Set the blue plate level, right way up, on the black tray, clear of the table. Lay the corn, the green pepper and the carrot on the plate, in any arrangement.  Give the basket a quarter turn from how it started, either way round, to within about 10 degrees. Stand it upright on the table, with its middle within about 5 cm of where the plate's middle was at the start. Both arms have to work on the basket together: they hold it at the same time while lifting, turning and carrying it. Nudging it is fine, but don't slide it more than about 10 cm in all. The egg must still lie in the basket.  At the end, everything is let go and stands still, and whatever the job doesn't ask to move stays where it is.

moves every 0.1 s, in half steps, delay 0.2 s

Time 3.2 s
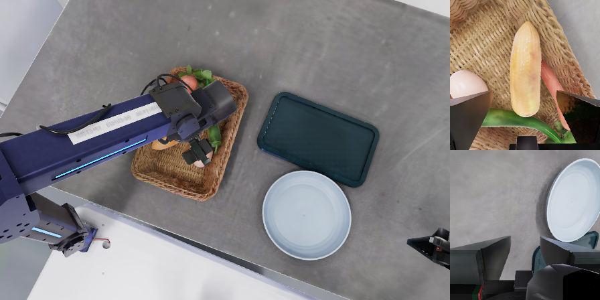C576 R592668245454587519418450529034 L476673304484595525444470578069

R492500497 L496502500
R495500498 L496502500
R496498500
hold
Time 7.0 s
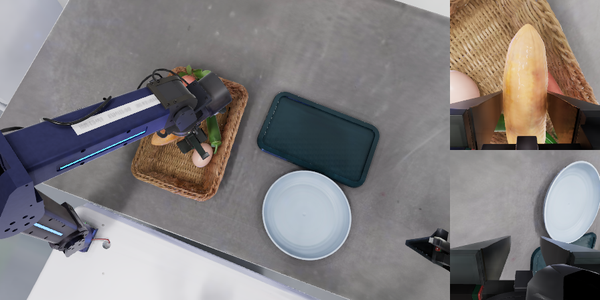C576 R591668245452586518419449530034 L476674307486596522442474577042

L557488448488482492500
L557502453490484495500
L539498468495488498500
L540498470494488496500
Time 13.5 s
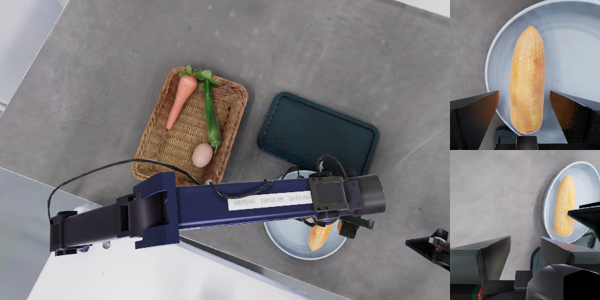C576 R591668245452586518419449530034 L554679258527596489410529532055

L438476556504484511500
L442488554504486509500
L446490555503488507500
L446490555504488505500
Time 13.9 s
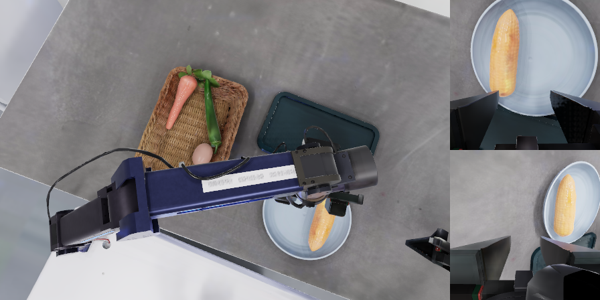C576 R591668245452586518419449530034 L543671268521598492405522522055

L443494554504490505500
L446494555504492505495
L449492556504492505495
L448492554504492505500
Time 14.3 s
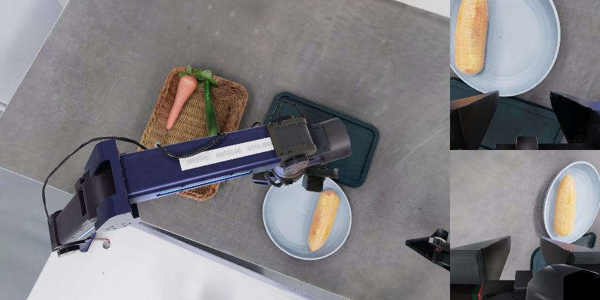C576 R591668245452586518419449530034 L532670278516599493402517513054

L443492554505490507500
L442494554505490507500
L443494554505492507500
L443494554505492507500
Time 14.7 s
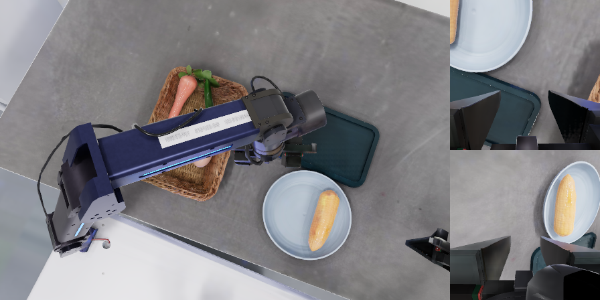C576 R591668245452586518419449530034 L522670288512599495401513506051

L442494554505492507500
L441494553503492507500
L443496552503492507500
L443500552503490507500
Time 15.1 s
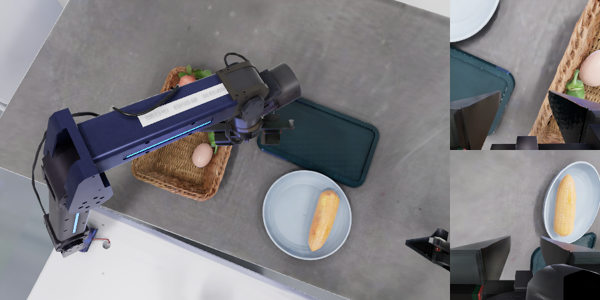C576 R591668245452586518419449530034 L512670298508600497400508499051

L444502549503492507500
L463498531504496505500
L471502524504496505495
L474506521503496503495
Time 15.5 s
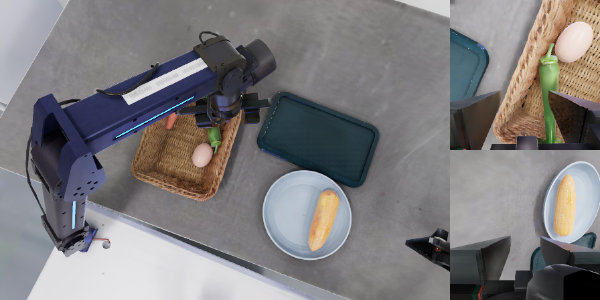C576 R591668245452586518419449530034 L502671308504600497400504491051

L471510526503496503500
L477506524503498503500
L484504519505498502500
L486504514
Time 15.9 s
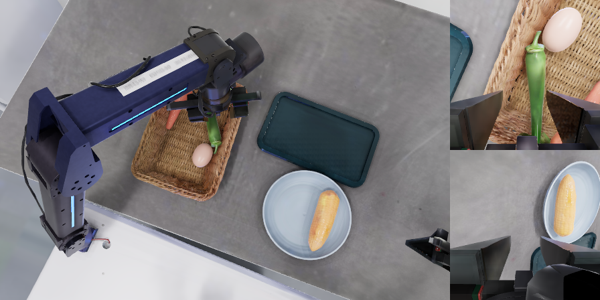C576 R591668245452586518419449530034 L497673312502600497401501488046

L489502511
L491500510503500501500
L491502510
L490506512503498503500
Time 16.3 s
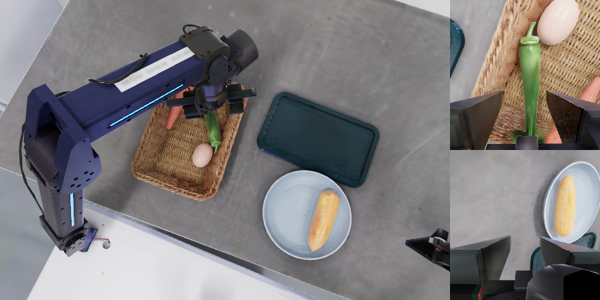C576 R591668245452586518419449530034 L495675314501600498401500486046

L490510512
L493506509
L496502506
L497498503
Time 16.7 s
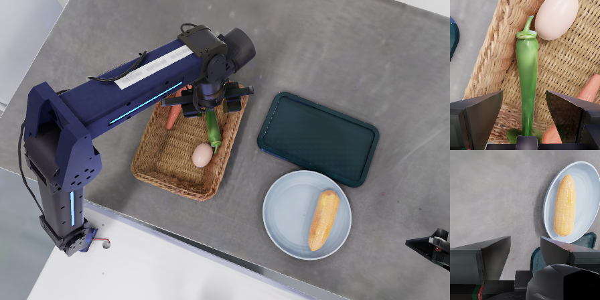C576 R591668245452586518419449530034 L493676315500600498401500485046

L497498503
hold
L497498503
hold
hold
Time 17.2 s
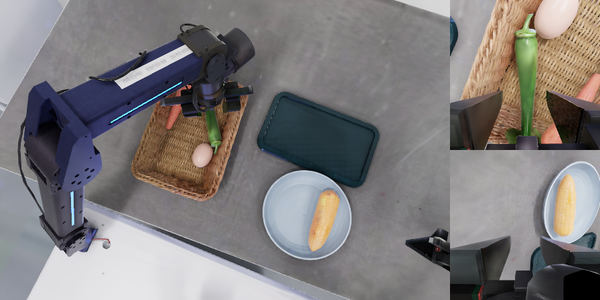C576 R591668245452586518419449530034 L493676315500600499401499485046

hold
hold
L500508500
L500520500
L500534500
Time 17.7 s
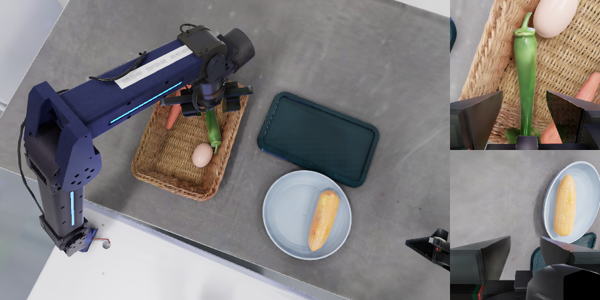C576 R591668245452586518419449530034 L493677316499600499401499485046

L501540502500498500500
L501534502
L501528502
L503526501
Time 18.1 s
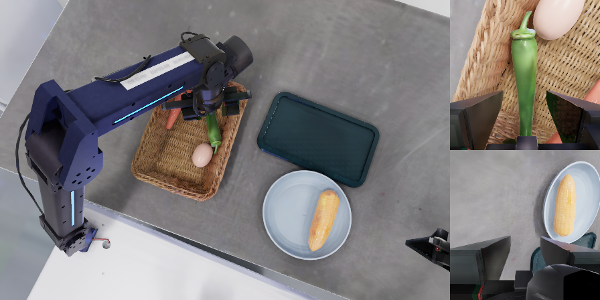C576 R591668245452586518419449530034 L493682315499600499401499485046

L503524501
L501522502
L500520500
L500514500
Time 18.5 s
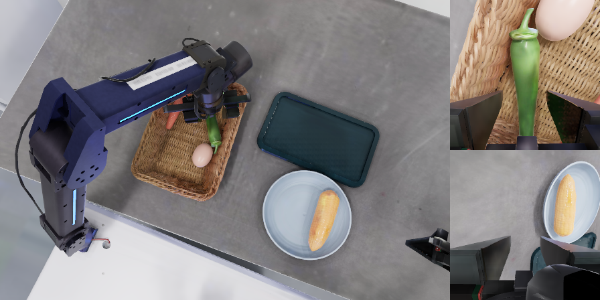C576 R591668245452586518419449530034 L493686316499600500401499485046

L500514500
L500516500
L500516500
L500510500500498500460
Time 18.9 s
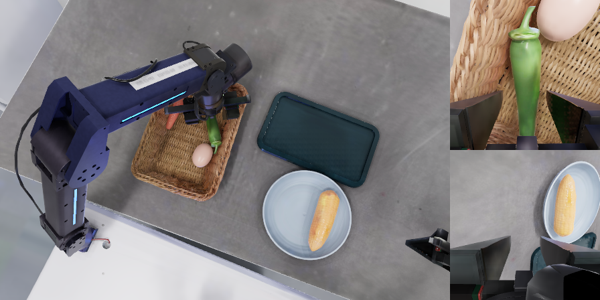C576 R591668245452586518419449530034 L493688316500600500401500485046

L500506500500498500460
L500504500498498501469
L502502499500498500477
L502502499500498500478
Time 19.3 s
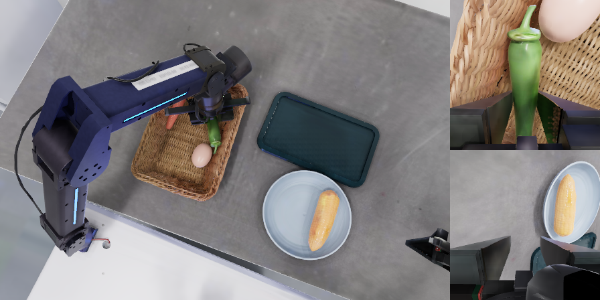C576 R591668245452586518419449530034 L493690316499600500401499485023

L502502499500500500478
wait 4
L500488500500500500505
L500474500
L500438500499504498500
L497408499499508496500
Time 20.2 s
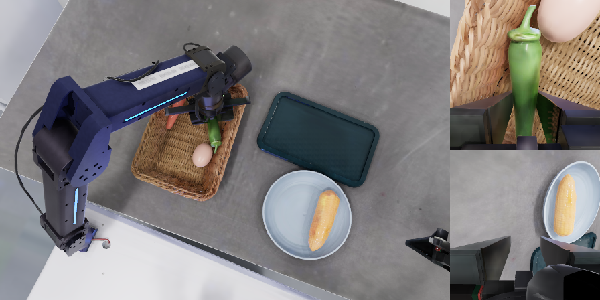C576 R591668245452586518419449530034 L493689316499600500401499485022

L515400477498514494500
L530410454496520495500
L542446437494520496500
L545474433496516495500
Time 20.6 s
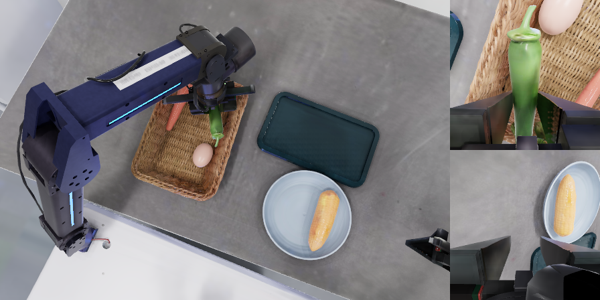C576 R591668245452586518419449530034 L496674315503600501401503490022

L545490438496512495500
L526492462499506496500
L529492465499504496500
L541494456500506496500
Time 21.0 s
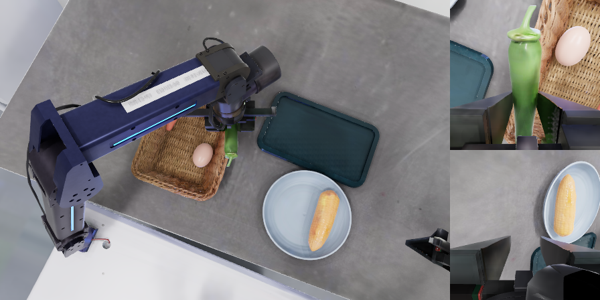C576 R591668245452586518419449530034 L505670303505600498400505501022

L553494443500510494500
L533496462499506496500
L532496466499504496500
L540498459499506496500
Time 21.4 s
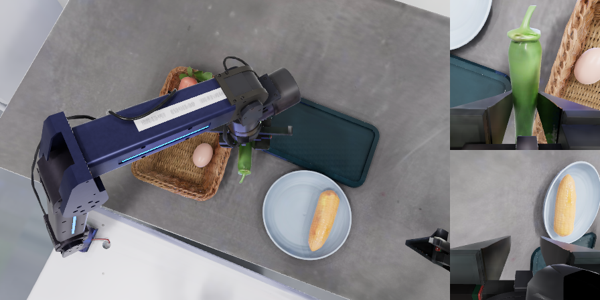C576 R591668245452586518419449530034 L512669295508600498401508507022

L551498442499510496500
L533498462499506496500
L531496464499506496500
L540496459499506496500
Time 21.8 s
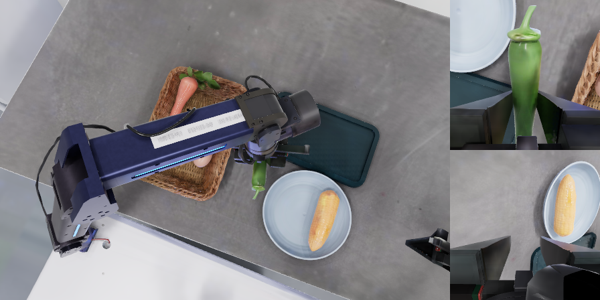C576 R591668245452586518419449530034 L520670286510599497401510512022

L549498443499510496500
L530498461499506498500
L529498463499506498500
L538500460499508498500
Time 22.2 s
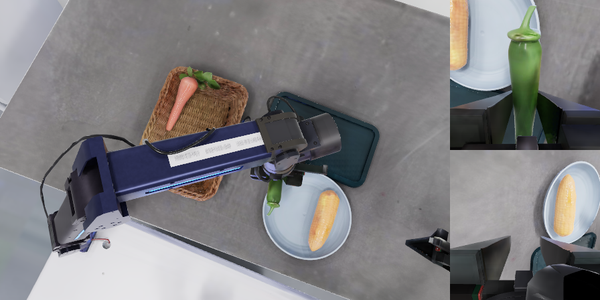C576 R591668245452586518419449530034 L528670278512599497402513517022

L547502443499510498500
L528500461497506499500
L526508467499506498500
L535516463499508496500
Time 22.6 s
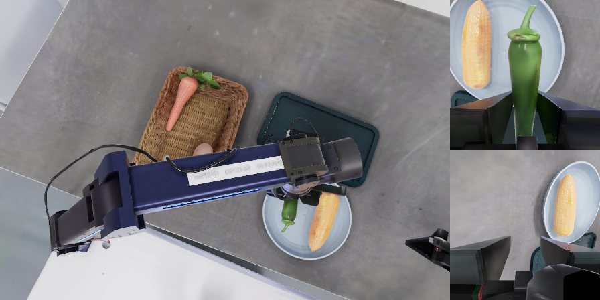C576 R591668245452586518419449530034 L536670270514599496404515523022

L546524448499512496500
L534542459498514494500
L518554480500512494500
L510554494500510496500
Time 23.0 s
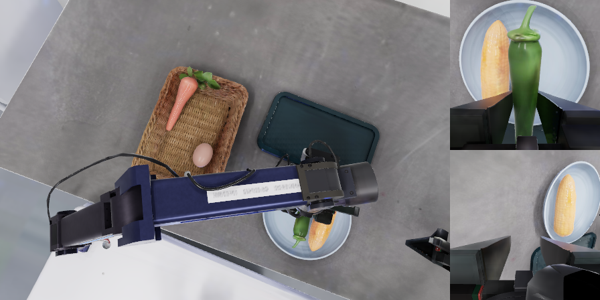C576 R591668245452586518419449530034 L543675262516599494406517528022

L513538495500508496500
L507532497499506496500
L504528499
L501524497
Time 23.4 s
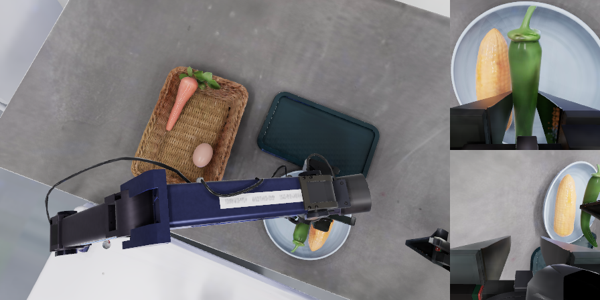C576 R591668245452586518419449530034 L545684260517598493407519532022

L501520497
L501516497
L502512499
L500512500
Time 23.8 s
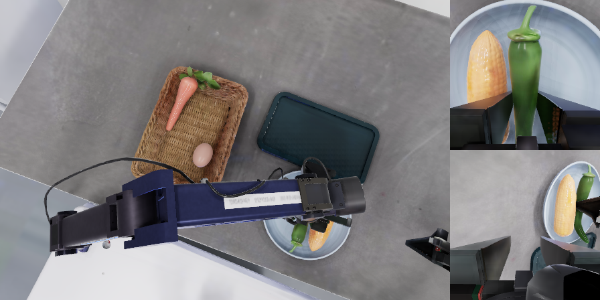C576 R591668245452586518419449530034 L545689259518598493408519533022

L499514498
L499514498
L499510498
L497504499
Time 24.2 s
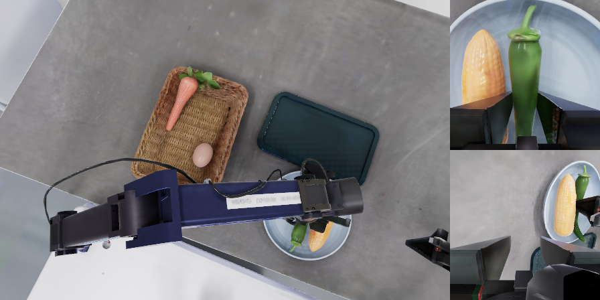C576 R591668245452586518419449530034 L545691259519598493408520533022

L497504499
L497504499
L497502499
L497502499
L497502499
L497502499
hold
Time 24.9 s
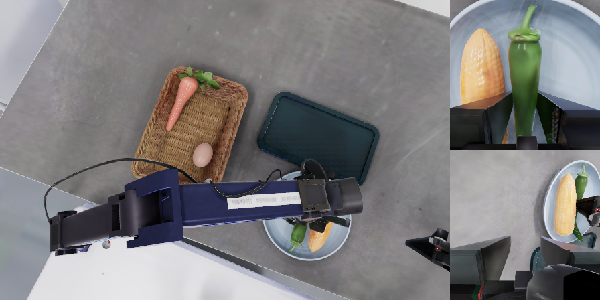C576 R591668245452586518419449530034 L546692259519598493408520533022

hold
L497502499500502500514
L497502499500502500514
L496504500501500502509
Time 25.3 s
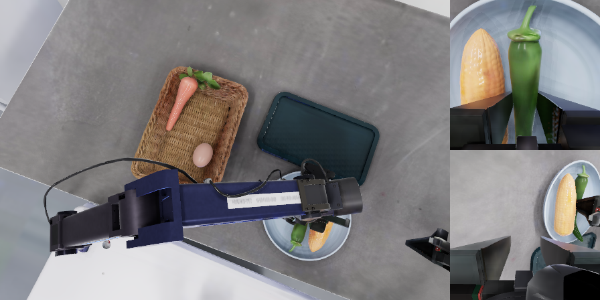C576 R591668245452586518419449530034 L546692259519598492408521534025

L490506502
L490504502
L490504502
L486490503502500506500
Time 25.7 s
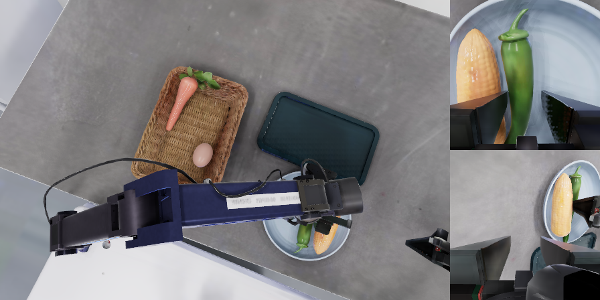C576 R591668245452586518419449530034 L547691259521597492409523534035

L482476505502500506500
L484438508505500507500
L492400512508500503500
L484386532514502508506
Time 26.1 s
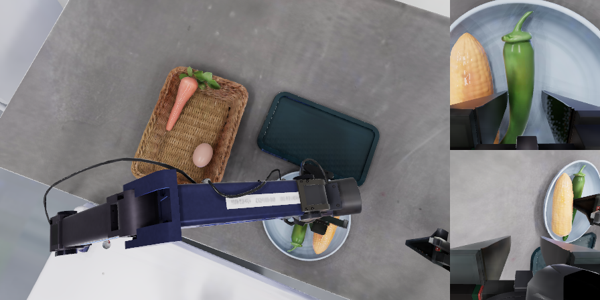C576 R591668245452586518419449530034 L543690259515598492408517535035

L464396546519504516506
L448438559518504519506
L443476563513504518500
L447486563511504513500
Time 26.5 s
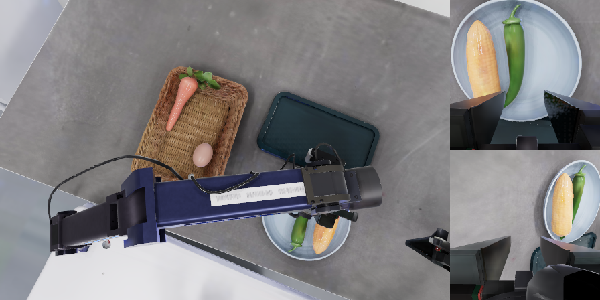C576 R591668245452586518419449530034 L539672265508600500407508537041

L471480541510504503500
L475480540509504501500
L467484549510504503500
L460484563513502506500
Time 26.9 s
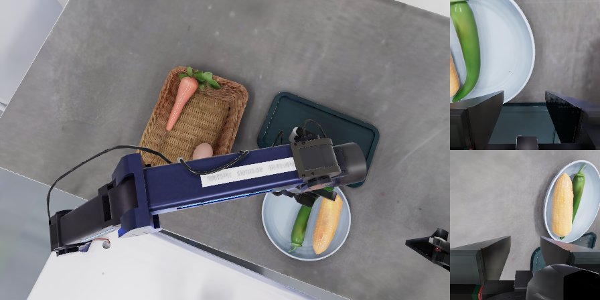C576 R591668245452586518419449530034 L529671275497600506408495539044

L476484548511502502500
L473486542510504503507
L465486548510504505507
L458484563513502506500
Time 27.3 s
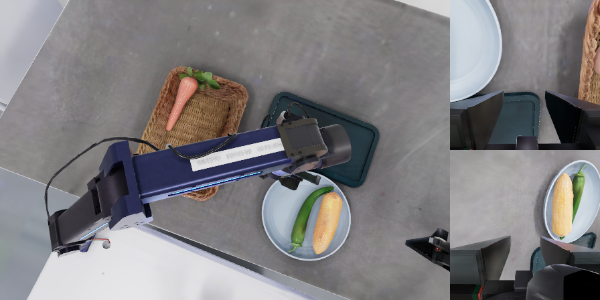C576 R591668245452586518419449530034 L521671284491599511409487539045

L476484548511502502500
L474486544511504502500
L465486550510504505500
L458484563513502506500
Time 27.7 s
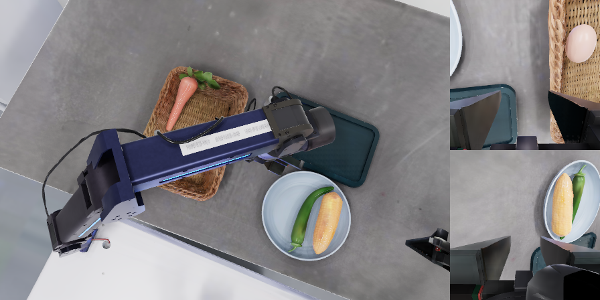C576 R591668245452586518419449530034 L513671292484597516411479540050

L474484549511502500500
L476486543511504500507
L471486552511504502507
L460486564515502505500
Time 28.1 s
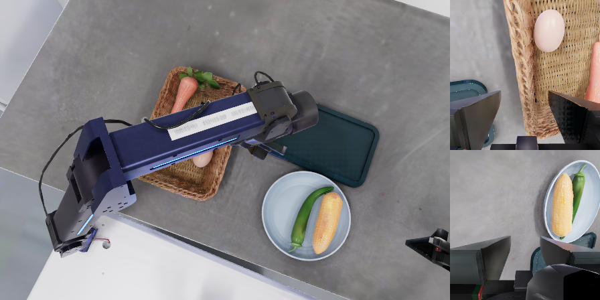C576 R591668245452586518419449530034 L505671301478595521413471540052

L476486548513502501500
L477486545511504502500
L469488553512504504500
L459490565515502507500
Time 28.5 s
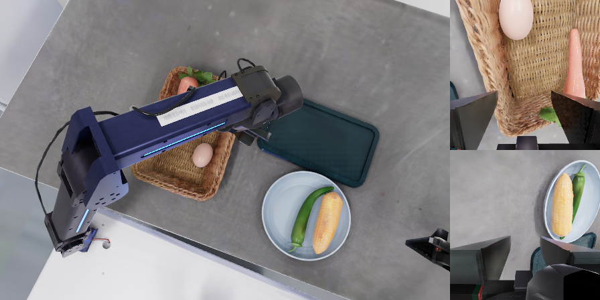C576 R591668245452586518419449530034 L498671310473593526416464540057

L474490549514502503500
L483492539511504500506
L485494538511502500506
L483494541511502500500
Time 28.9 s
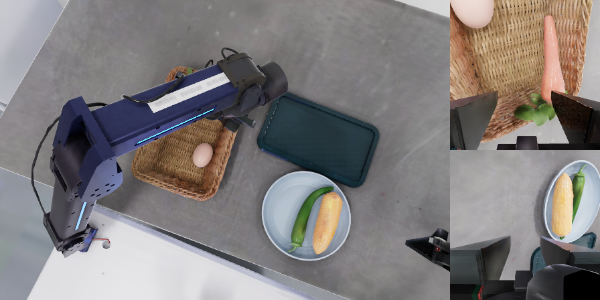C576 R591668245452586518419449530034 L490672318467589531419456540058

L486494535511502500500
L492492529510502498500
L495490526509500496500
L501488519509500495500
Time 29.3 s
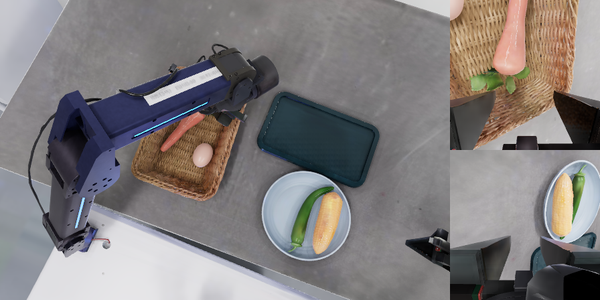C576 R591668245452586518419449530034 L485674323464587534422452540062

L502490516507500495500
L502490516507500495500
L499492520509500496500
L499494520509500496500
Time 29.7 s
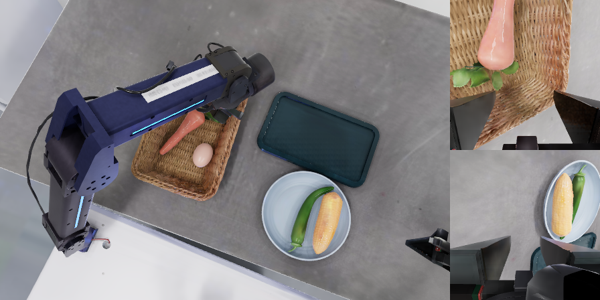C576 R591668245452586518419449530034 L484674325463586535423450539062

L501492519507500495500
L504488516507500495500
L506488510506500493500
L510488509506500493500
